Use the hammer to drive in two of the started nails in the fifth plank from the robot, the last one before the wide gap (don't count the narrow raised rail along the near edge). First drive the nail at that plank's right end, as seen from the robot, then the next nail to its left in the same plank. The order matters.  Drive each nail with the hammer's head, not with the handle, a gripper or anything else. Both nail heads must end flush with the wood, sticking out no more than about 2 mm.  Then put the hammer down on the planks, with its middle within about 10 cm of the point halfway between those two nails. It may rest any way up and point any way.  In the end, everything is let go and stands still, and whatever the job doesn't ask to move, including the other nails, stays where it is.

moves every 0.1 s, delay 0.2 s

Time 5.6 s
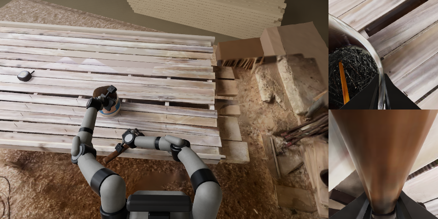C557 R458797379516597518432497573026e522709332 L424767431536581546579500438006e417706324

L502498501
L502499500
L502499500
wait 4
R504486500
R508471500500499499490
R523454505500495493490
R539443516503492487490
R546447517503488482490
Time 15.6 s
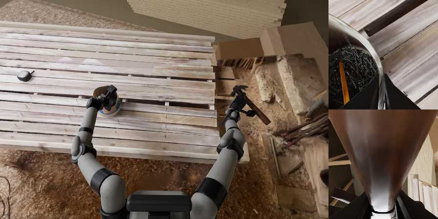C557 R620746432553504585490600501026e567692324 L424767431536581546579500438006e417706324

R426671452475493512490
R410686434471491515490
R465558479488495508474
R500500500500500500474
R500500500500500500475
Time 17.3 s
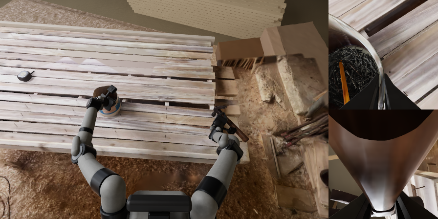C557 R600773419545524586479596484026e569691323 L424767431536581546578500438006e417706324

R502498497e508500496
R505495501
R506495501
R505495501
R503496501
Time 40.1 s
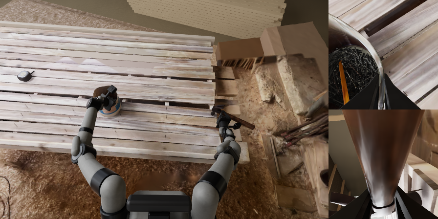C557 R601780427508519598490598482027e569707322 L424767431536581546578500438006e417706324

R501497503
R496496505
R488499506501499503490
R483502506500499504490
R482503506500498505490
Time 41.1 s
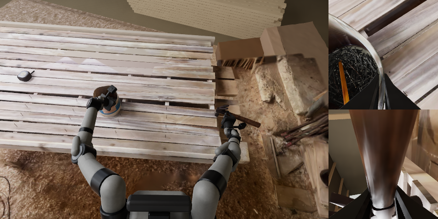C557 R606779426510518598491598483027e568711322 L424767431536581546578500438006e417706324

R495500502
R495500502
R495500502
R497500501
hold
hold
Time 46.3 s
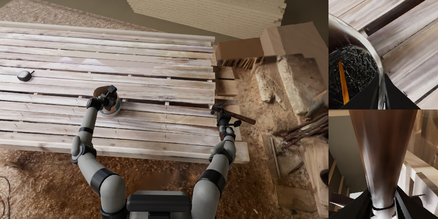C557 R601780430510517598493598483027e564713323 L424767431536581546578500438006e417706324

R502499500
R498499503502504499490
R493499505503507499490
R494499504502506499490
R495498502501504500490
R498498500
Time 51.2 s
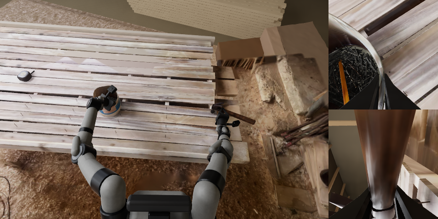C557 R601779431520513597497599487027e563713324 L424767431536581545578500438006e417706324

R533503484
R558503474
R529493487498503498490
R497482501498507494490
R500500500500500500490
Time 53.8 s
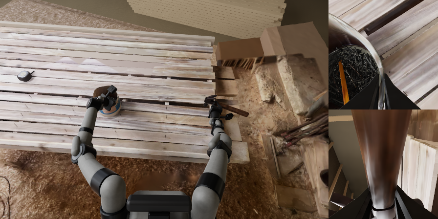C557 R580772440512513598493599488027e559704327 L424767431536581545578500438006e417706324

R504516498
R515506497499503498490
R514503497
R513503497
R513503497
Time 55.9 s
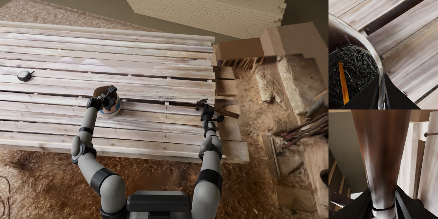C557 R581782437514517598492598484027e557710327 L424767431536581545578500438006e417706324

R560463481501509497490
R445433528501490495490
R411436547505484501490
R429465537506488504490
R488500502
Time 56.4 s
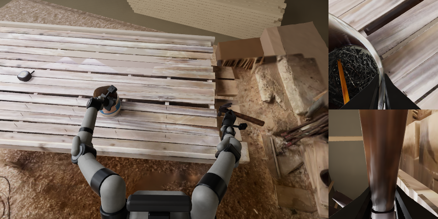C557 R594765435523514596494599487027e568700323 L425767431536581545578500438006e417706324

R525515486497503498490
R517508491499502498490
R502496501
R496495503
R497498501
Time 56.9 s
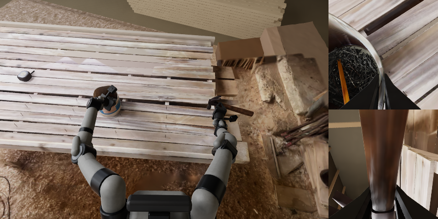C557 R593767434522515596493599486027e564696325 L425767431536581545578500438006e417706324

hold
hold
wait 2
R532436516507516496490
R564372532515533492490
R551376531516524493490
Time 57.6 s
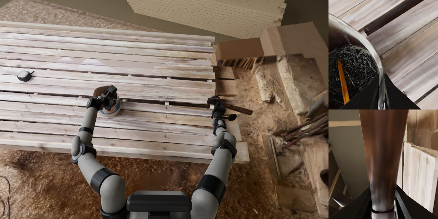C557 R595764435527514595494599487027e563694326 L425767431536581545578500438006e417706324

R518419517512507496490
R497491502
R494528497495499502490
R492591480486500505490
R492646464479501508490
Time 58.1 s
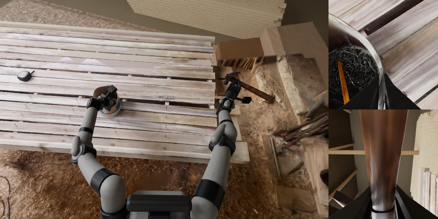C557 R609729443548496588500600504027e560690327 L425767431536581545578500438006e417706324

R487683439473501509490
R481699418469501511490
R494548478491500503490
R500500500500500500470
R500500500500500500473
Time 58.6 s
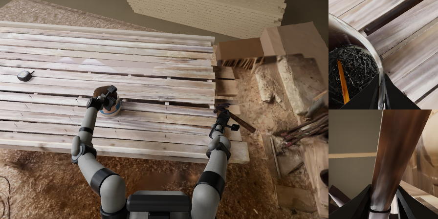C557 R607777427550519585492598483028e561706326 L425767431536581545578500438006e417706324

R501504497499500501474
R500505497497500502474
R500506497497500501474
R501506497
R501506497
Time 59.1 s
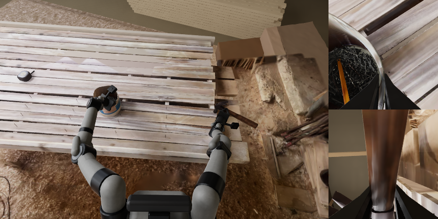C557 R606776428549518585492598484027e561703327 L425767431536581545578500438006e417706324

R501506497
R494492493497500502490
R488479490496500504490
R487478491497500503490
R490483495500500501490
R500488497
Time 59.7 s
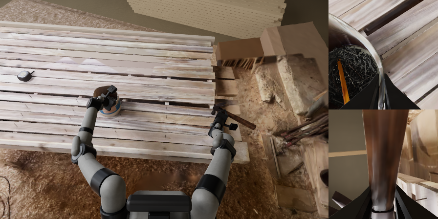C557 R600774425546527585486596477027e564696326 L425767431536581545578500438006e417706324

R504494498e506497497
R506495500
R505495501
R503496501
R503496502
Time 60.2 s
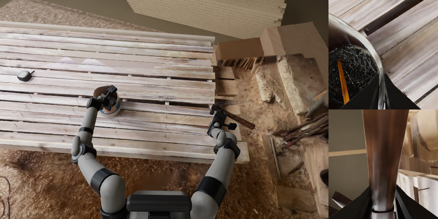C557 R599772423546527584486596477027e565691325 L425767431536581545578500438006e417706324

R502496501
R502497501
hold
hold
hold
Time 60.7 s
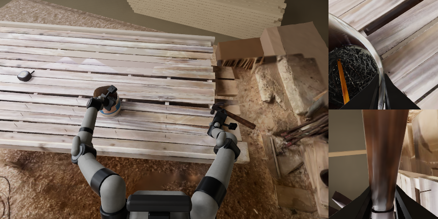C557 R600772424547526584487597478027e566690324 L425767431536581545578500438006e417706324

hold
R493494494499503504490
R485488487499507507490
R474481480498513514490
R465481477497517519490
R463483475497519521490
R466487473498520521490e508480490
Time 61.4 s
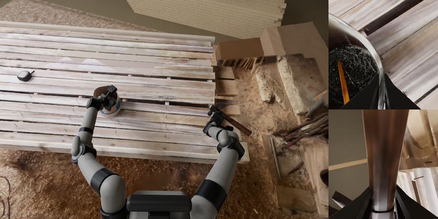C557 R590768415555540573465591478027e567682322 L425767431536581545578500438006e417706324

R466494470496520521490e510486491
R466498469495520521490
R465500469496520521490
R463501470497520521490
R463503471497519522490
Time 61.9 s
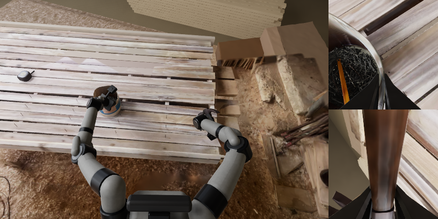C557 R573765399560565547429570494027e571673318 L425767431536581545578500438006e417706324

R463505473497520523490
R465507474496521523490
R464510474496521523490
R467515474496522524490
R468518474495523525490
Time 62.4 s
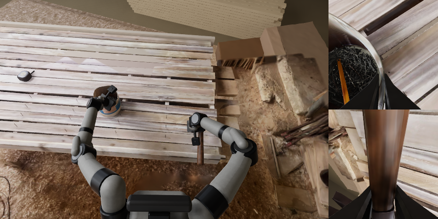C557 R556767386543588522410538522027e575672315 L425767431536581545578500438006e417706324

R471520478495524526490
R472520481496524527490
R475524484497524528490
R476527486496524528490
R482535490497517520490
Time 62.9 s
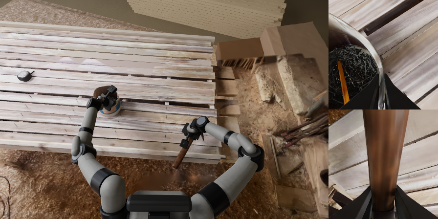C557 R544776375507600503419504559027e582677312 L425767431536581545578500438006e417706324

R485540492499509512490
R487533496500504507490
R488525499501501504490
R488515501502500503490
R489510501501500503490
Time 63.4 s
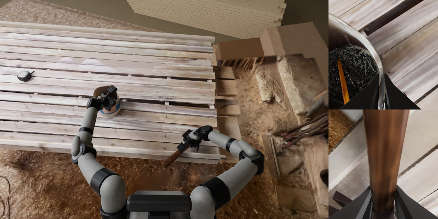C557 R541791371490600499431494572027e585686312 L425767431536581545578500438006e417706324

R490506500501499503490
R490503500501499503490
R488501501502499503526
R488501501502500503526
R488501500501500503523
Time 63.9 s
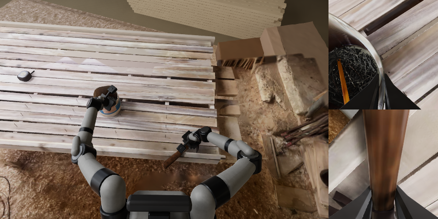C557 R541794371491600499431494572028e584688313 L425767431536581545578500438006e417706324

R490503498500499503506
R493503497
R495502498
R497502498
R499493497
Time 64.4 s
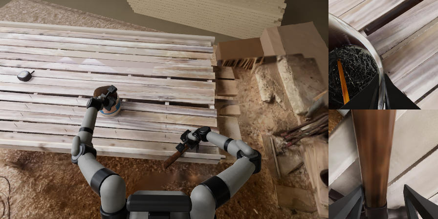C557 R540793373489599501431492572051e584687313 L425767431536581545578500438006e417706324

R500483497
R500477496505501492500
R503475496510503483500
R500482492509502483500
R498487494508501486500
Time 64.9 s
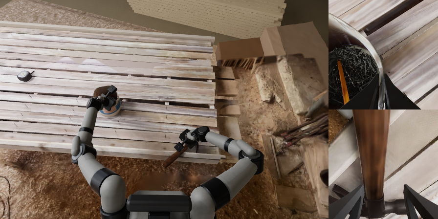C557 R538786371498600508432493573051e584683312 L425767431536581545578500438006e417706324

R498492495506501489500
R498495494503501492500
R500498497501500496500
R502500498
R504501498
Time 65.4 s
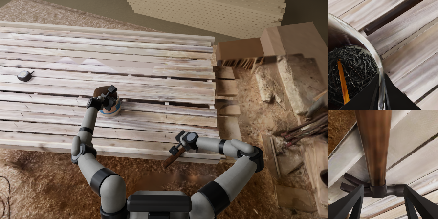C557 R536782370513598518432496574051e581678312 L425767431536581545578500438006e417706324

R504501497
R504501498
R504501497
R503500498
R502500499
hold
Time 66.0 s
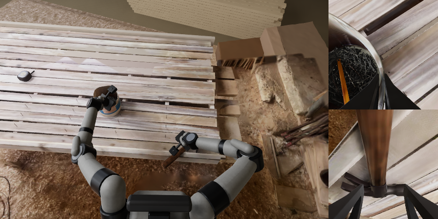C557 R537782369514597517432497573051e581678312 L425767431536581545578500438006e417706324

hold
R504505499500501499500
R508510499
R510522502500502498500
R509531504
R505531503
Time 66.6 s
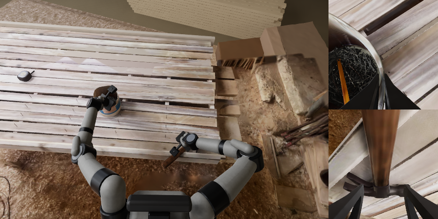C557 R539785369517597517433498574051e581680312 L425767431536581545578500438006e417706324

R502526502
R500517504
R499513504
R497506503501500501460
R497503502501500501460
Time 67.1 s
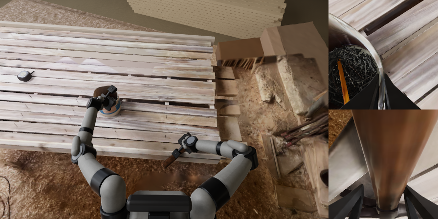C557 R542796370518597516434500575051e580686315 L425767431536581545578500438006e417706324

R497500503501499501463
R498500502500500501475
R499500502501500501475
R499500502501500501475
R499500502
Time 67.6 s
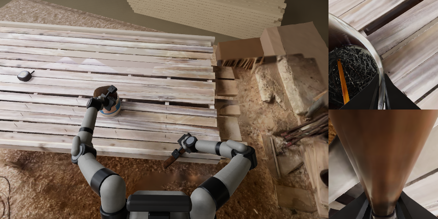C557 R542797370518597517433499575026e580687316 L425767431536581545578500438006e417706324

hold
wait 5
R500485502
R500470503
R503451510507507500490
R507436520514515499490
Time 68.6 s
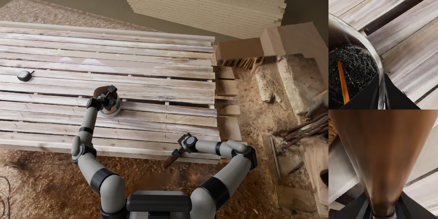C557 R541795369516598516433499575026e580685315 L425767431536581545578500438006e417706324

R511441525520523501490
R512450526523527504490
R511462523524528507490
R509468523524528509490
R508473524524527512490
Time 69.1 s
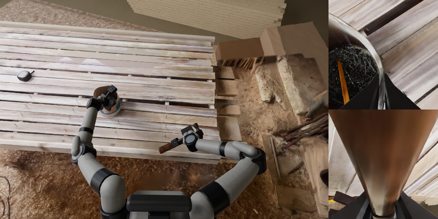C557 R545771379522589539468469589026e584681310 L425767431536581545578500438006e417706324

R509476524525526514490
R512482523525525516490
R513487521524525517490
R513493520523523519490
R510496521523521521490
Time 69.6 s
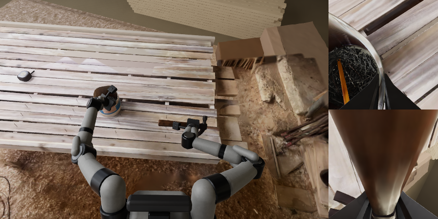C557 R550759393526571566521429567026e588704309 L425767431536581545578500438006e417706324

R505498522524518523490
R503498523524517525490
R504497528525515527490
R504494531526514527490
R507495533526513527490
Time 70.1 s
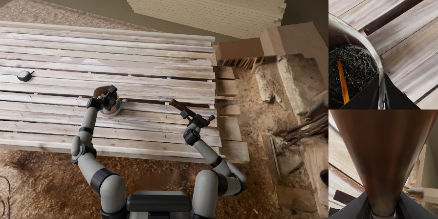C557 R556759406529550581567429520026e578741301 L425767431536581545578500438006e417706324

R507496534525511529490e434541493
R509498537523509529490e431529502
R507500539522508530490
R506505544518506530490
R508506547515506530490
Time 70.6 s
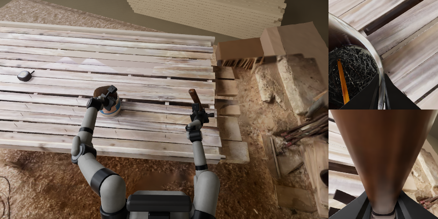C557 R564764423530530590593468480026e552760299 L425767431536581545578500438006e417706324

R509502546511504519490e466477541
R504495545509500509490e478471541
R496489538507497504490
R495485531506497501490
R497477521507497500490
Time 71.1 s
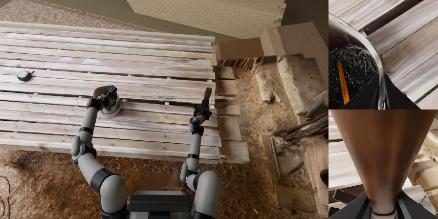C557 R570779439531531590595499468026e537754312 L425767431536581545578500438006e417706324

R498474514506498500490
R496475510506498499490
R496475510506498499490
R496476510506498500490
R496477510505498500490
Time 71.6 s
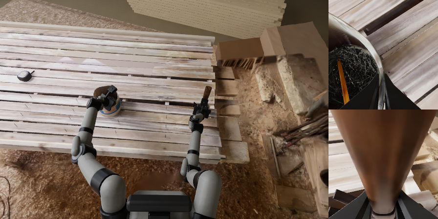C557 R571779442531530590595499468026e538750316 L425767431536581545578500438006e417706324

R496479509504498500490
R498486505503499500490
R499494502
hold
hold
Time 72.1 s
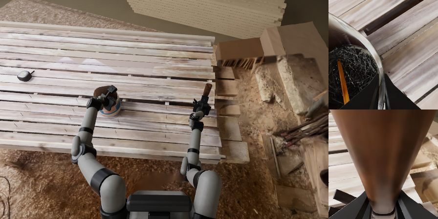C557 R570773444530526592595500469026e538749317 L425767431536581545578500438006e417706324

hold
R504507499499499500490
R508513497
R513515495
R517512493
R520507492
R520504491e501505494
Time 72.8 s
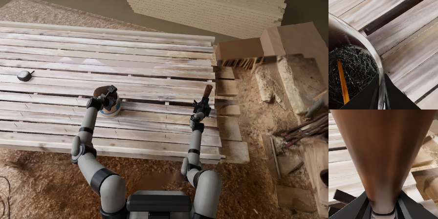C557 R572777443528526592596501471026e539750316 L425767431536581545578500438006e417706324

R519501492e500505495
R519501492
R511503494
R509503495
R509503496
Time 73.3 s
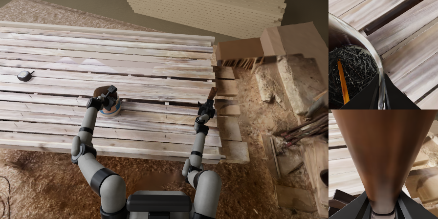C557 R577777441526526593596502473026e540752315 L425767431536581545578500438006e417706324

R508503496
R508503496
R508503496
R508503497
R507503497
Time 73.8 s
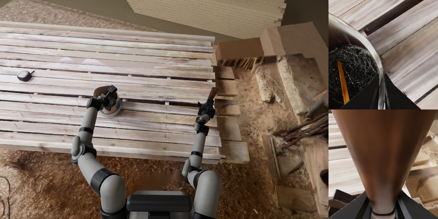C557 R577777441526526593596502473026e540752314 L425767431536581545578500438006e417706324

R507503497
R507503497
R507503497
R507503497
R507503497
R507503497
R507503497
R507503497
R513503494
R519502491
R518502491499502498490
R518503493499504497490
R518503493499504497490
R518503493499504497490
R518503493499504497490
